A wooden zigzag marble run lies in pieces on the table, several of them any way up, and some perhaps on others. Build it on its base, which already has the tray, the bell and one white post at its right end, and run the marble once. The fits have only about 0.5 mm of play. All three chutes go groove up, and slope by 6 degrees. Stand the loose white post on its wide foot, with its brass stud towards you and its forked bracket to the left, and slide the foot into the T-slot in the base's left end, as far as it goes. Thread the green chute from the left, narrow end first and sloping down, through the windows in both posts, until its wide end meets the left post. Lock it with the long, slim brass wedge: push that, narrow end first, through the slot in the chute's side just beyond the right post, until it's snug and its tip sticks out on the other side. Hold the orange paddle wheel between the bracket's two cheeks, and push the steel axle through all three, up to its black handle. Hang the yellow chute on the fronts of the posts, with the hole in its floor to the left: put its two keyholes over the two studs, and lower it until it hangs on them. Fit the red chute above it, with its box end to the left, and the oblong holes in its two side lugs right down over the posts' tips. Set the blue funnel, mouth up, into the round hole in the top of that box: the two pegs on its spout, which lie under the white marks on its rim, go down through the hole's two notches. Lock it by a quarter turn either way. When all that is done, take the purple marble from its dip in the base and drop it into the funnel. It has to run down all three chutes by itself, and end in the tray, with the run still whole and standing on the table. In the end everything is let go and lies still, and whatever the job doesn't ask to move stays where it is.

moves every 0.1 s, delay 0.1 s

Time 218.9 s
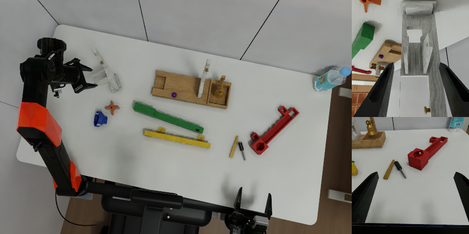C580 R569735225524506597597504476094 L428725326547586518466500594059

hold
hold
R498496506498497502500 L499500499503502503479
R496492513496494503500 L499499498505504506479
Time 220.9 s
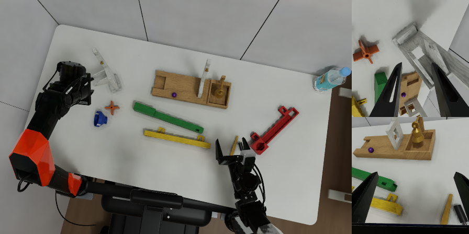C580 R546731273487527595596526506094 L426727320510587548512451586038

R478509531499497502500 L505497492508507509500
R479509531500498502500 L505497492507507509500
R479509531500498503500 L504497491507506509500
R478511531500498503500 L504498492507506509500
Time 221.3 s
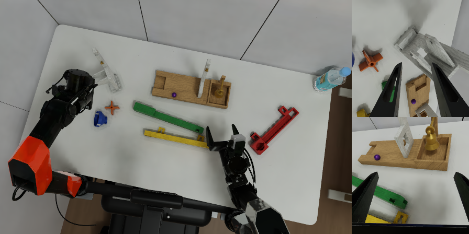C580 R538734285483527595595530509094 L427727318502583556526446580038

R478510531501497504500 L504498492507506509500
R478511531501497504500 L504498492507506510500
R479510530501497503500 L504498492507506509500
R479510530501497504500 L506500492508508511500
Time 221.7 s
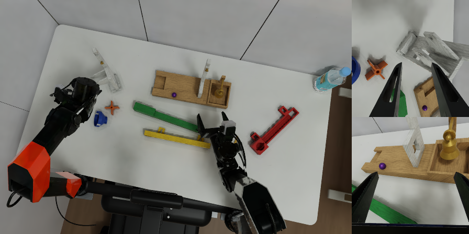C580 R531737296479525595593534512094 L428728316496578562538444573038

R479509531502497505500 L506502492508508513500
R486507520501498503500 L506502493505506508500
R488507515501498502500 L508504495505506509500
R488505516502498502500 L509505497508507513500
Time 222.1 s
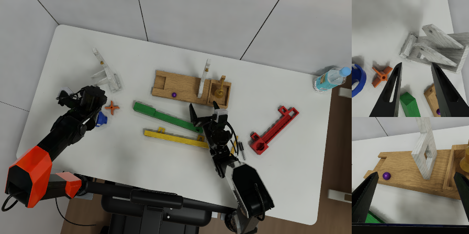C580 R525740306475521595591538515094 L429728315488570571555445563038

R491505511 L513511496507509515500
R496504504 L514514496506509516500
R498500500 L514516498506508516500
R498499500 L515519500506507517500
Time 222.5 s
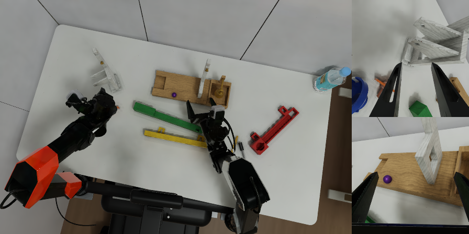C580 R523741309474521594591539516094 L433731315482558580572453550038

R498499500 L515520502505506517500
L515521503505506518500
L514521505505506518500
L513522505504505518500
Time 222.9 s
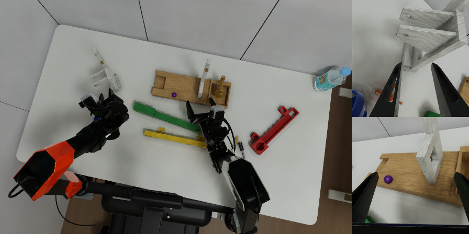C580 R523741309474520594591539517094 L437736317476544587586468540038

L508516503501502511500
L507515504500502510500
L506511506502502512500
L507512505502502511500
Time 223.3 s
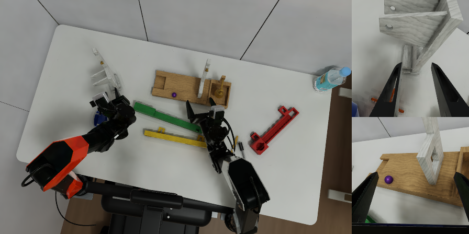C580 R522741309474520594591539517094 L440740319472537589591479537038

L504511502500501507500
L503509502500500506500
L503507503501500508500
L503508503501501509500
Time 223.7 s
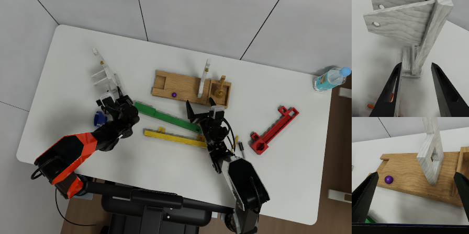C580 R522741309474520594591539517094 L441742321469531590593490536038

L502509502501501506500
L502508502501500506500
L502508502500500508500
L502507501500500505500
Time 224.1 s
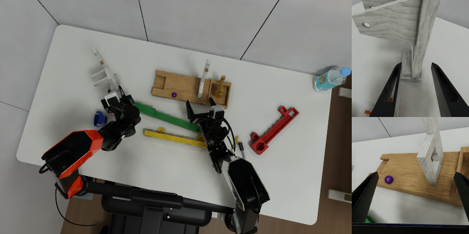C580 R522741309474520594591539517094 L442744322467526591594498535038

L501505499
L500503499
hold
hold
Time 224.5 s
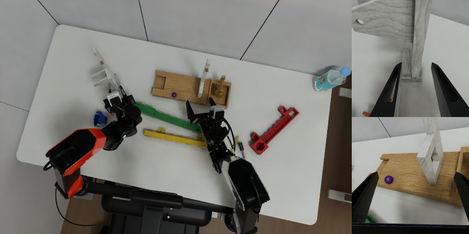C580 R522741309474520594591539517094 L442745323466526591594500535038

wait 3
L497502509
L494504518
L493505516
L492505515500500500500
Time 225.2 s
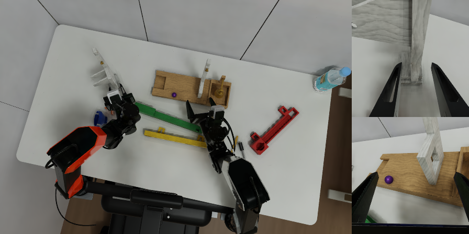C580 R522741309474520594591539517094 L441746325467526591594500534038

L494504515
L492504514
L494505512
L496503509
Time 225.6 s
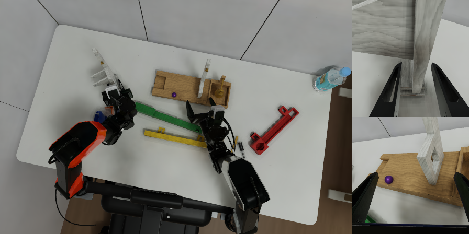C580 R522741309474520594591539517094 L439748331468526591594501533038

L497502508
L497501508
L496501509
L496502509
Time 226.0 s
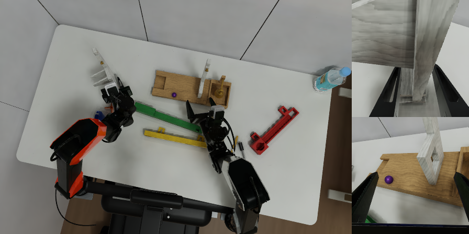C580 R522741309474520594591539517094 L439748333468526591594501533038

L496502508
L498501505
L499500503
L500499502
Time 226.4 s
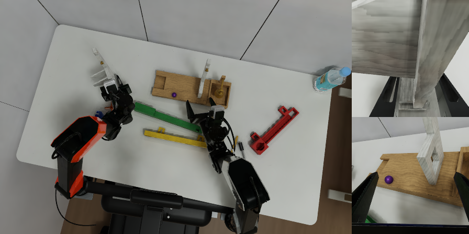C580 R522741309474520594591539517094 L438749335467526591594501534038

L499499502
L499499502
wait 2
L500500500500500500462
L500500500500500500462
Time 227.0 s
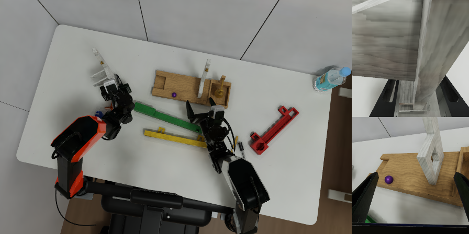C580 R522741309474520594591539517094 L438749335467526591594500534031

L500500500500500500477
L500500500500500500489
L500500500500500500489
L500500500500500500489
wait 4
L500487500
L500474499
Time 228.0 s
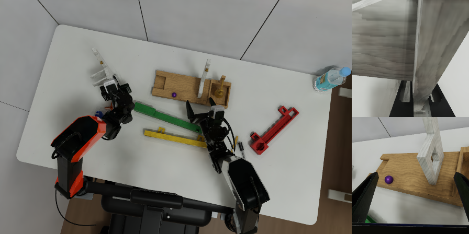C580 R522741309474520594591539517094 L438749335467526591594501534012

L510468500501505498490
L521467501502511497490
L530477500503516497490
L536487500503518497490
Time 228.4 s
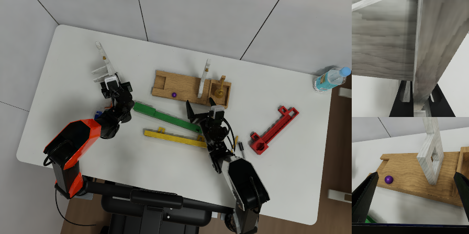C580 R522741309474520594591539517094 L442742336476528593597503524012

L538496500502519498490
L537502500502519499490
L536506501502519500490
L533508501501517500490
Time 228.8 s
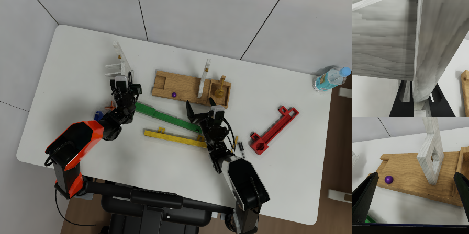C580 R522741309474520594591539517094 L457740336503525597600500497012

L520506501500510500490
L516508500500507500490
L517506500501507499490
L517508500501506499490
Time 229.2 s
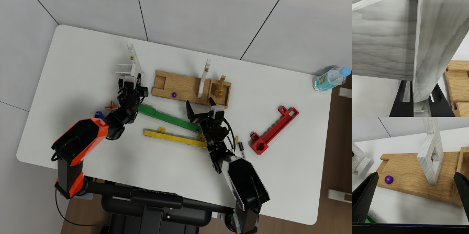C580 R522741309474520594591539517094 L465744336518526595598500481012

L514508500500505500490
L509503500500503500490
L508499499
L509496499
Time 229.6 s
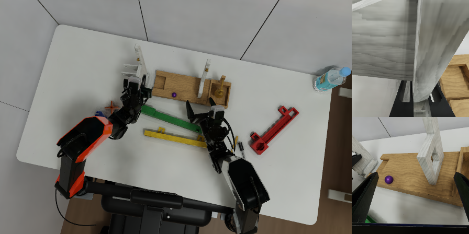C580 R522741309474520594591539517094 L470747336523527593597501476012

L511496498
L510496498
L510496498
L509496498
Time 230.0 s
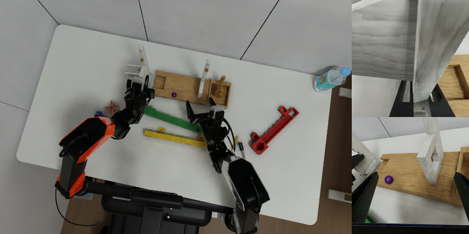C580 R522741309474520594591539517094 L473747336523527593597501476012

L507496498
L504496499
L502496500
L502496500
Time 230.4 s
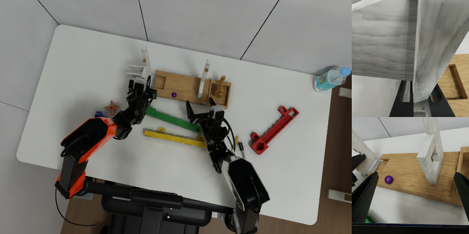C580 R522741309474520594591539517094 L474747336523527593597501476012

L502495500
L501495500
L501496499
L501496500
L500497500
L500497500
hold
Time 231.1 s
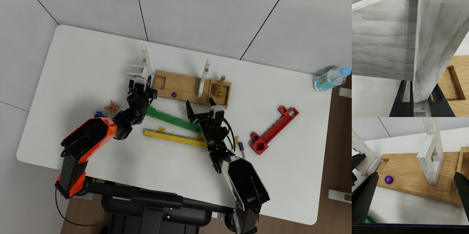C580 R522741309474520594591539517094 L474747335523527594597501476012

hold
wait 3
L502500499
L504500499501500499490
L505499499
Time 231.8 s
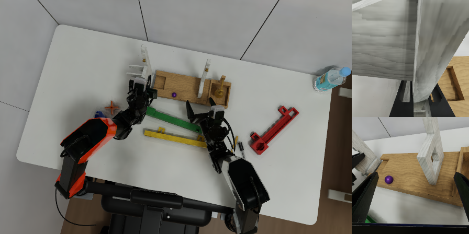C580 R522741309474520594591539517094 L475746335523526594597500476012

L505501499
L505503499
L505503499
L504504500
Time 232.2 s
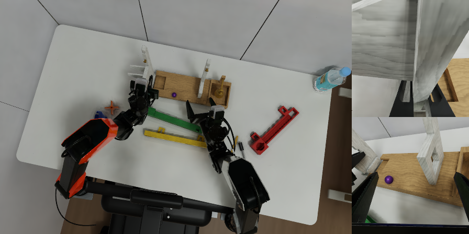C580 R522741309474520594591539517094 L476745335523525594597500476012

L504503501
L505503501
L505503501
L505503501
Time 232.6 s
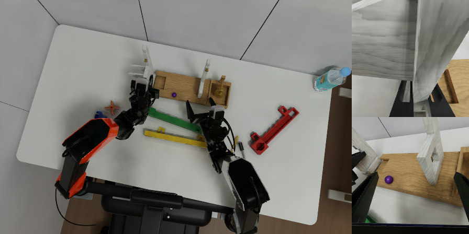C580 R522741309474520594591539517094 L476745336522525594597500477012

L506502500
L506502499500500500490
L506502498500499500490
L507502497500499500490
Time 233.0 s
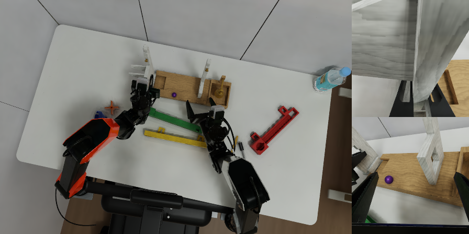C580 R522741309474520594591539517094 L477745336520525595598501479012

L507502497499499500490
L507502497
L506501498
L506501499
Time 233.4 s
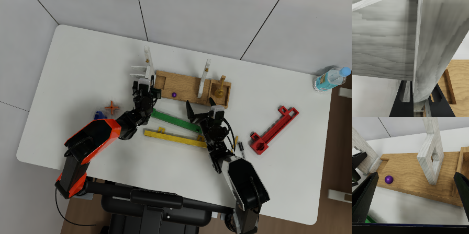C580 R522741309474520594591539517094 L477746335518526595598501481012

L504501499
L503501499
hold
hold
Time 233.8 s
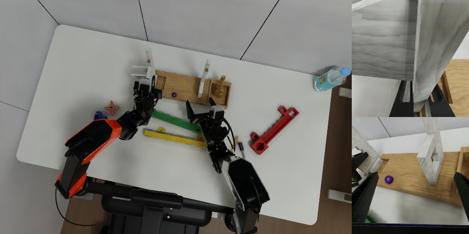C580 R522741309474520594591539517094 L478746335519526595598500480012

L504501499
L506501499
L508501498
L505501499
hold
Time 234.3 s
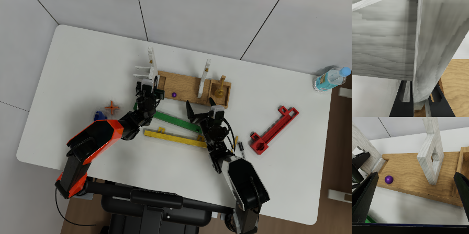C580 R522741309474520594591539517094 L481746334520525595598500480012

hold
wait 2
L499501500500500500540
L499500500500500500540
L499501500500500500540
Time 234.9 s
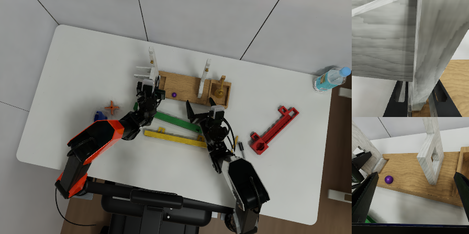C580 R522741309474520594591539517094 L481745334520525595598500479040

L499502500500500501527
L499502500500500501514
L499501500500500500505
hold
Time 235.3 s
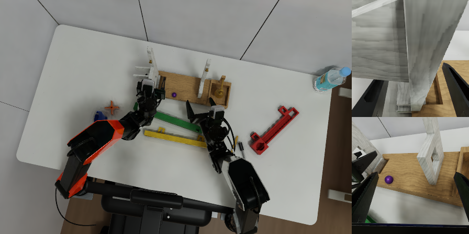C580 R522741309474520594591539517094 L481745334520524595598499479067

hold
hold
L498502500498499498500
L497504500496499495500
L498503500496499493500
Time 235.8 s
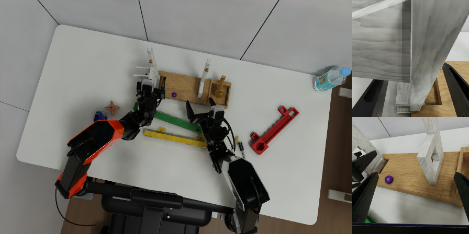C580 R522741309474520594591539517094 L482746334520526594598495480067

L497501501497499492500
L497500501497499492500
L496500501496499492500
L497500500496499492500
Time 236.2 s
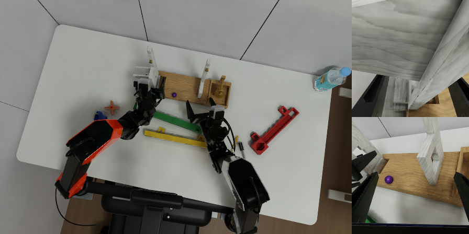C580 R522741309474520594591539517094 L481747334523528593597483482067

L497499500497499492500
L497499500497499492500
L497500501496498492500
L497500501496499492500
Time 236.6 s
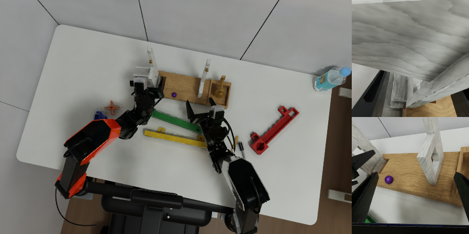C580 R522741309474520594591539517094 L480747334524530592594471485067

L497499501497499492500
L497498501497498491500
L497500500496499492500
L497500500496499492500
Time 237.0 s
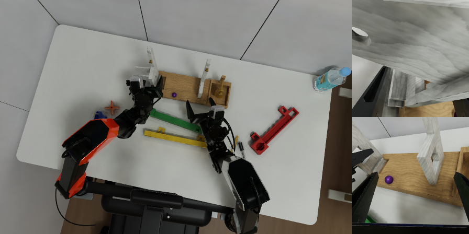C580 R522741309474520594591539517094 L480747334527532591591460487067

L496500500497498492500
L497501501497499492500
L498502501497499492500
L501508500498499496500
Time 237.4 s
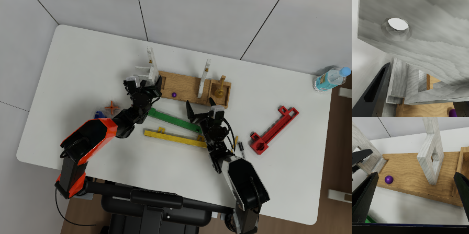C580 R522741309474520594591539517094 L479748334529534590585448492067

L506514498
L512513496
L515511496
L516505496
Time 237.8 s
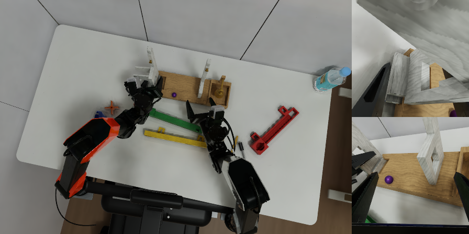C580 R522741309474520594591539517094 L482751334528533590585448493067

L514502497
L512502497
L510502497
L510502497
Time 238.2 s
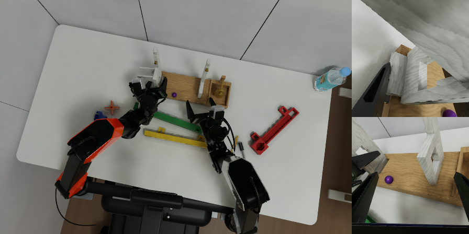C580 R522741309474520594591539517094 L485751333528533590585448493067

L511503497
L511503497
L508503497
L506503498
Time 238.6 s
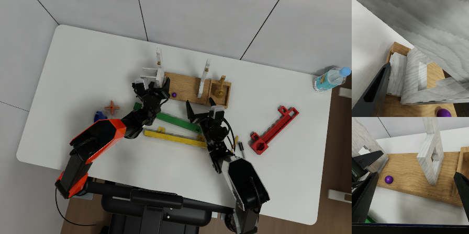C580 R522741309474520594591539517094 L488750333528533590585448493067

L504503498
L504503498
L504502498
L504503498
L504503498
L503502498
L503502498
L503502498
L503502498
L503502499
L502502499
L502502499
L502502499
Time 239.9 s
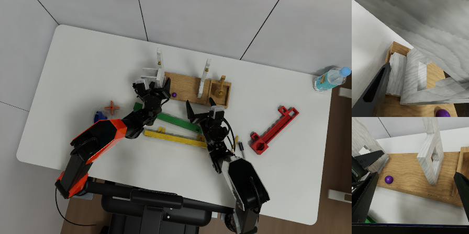C580 R522741309474520594591539517094 L488750333528533590585448493068

L503502498
L502502499
L502502499
L502502499
L497496493
L493490488
L491475481
L490461478
L490452481503499498500
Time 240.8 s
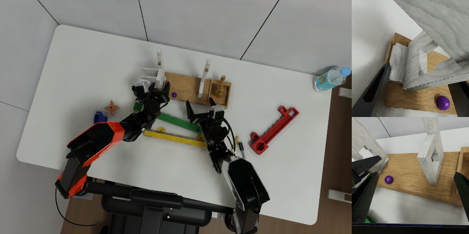C580 R522741309474520594591539517094 L487750327529537588586449493068

L489450485504498497500
L488464493504497498500
L489477500503497498500
L489488503502497500500
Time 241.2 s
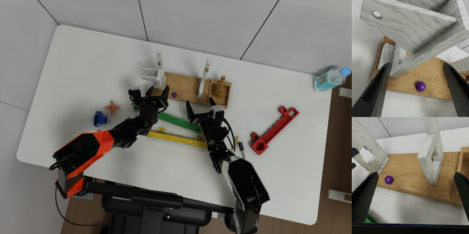C580 R522741309474520594591539517094 L487738321532535588584447490069

L489492504502496500500
L490493505502496500500
L490493505502496500500
L493494504
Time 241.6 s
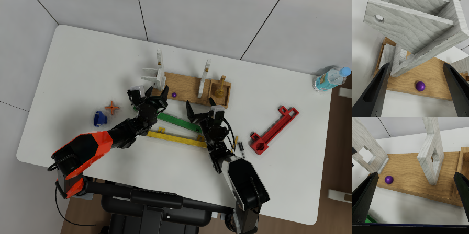C580 R522741309474520594591539517094 L486737321531535589585447491069

L495496502
L497498501
L498499501
hold
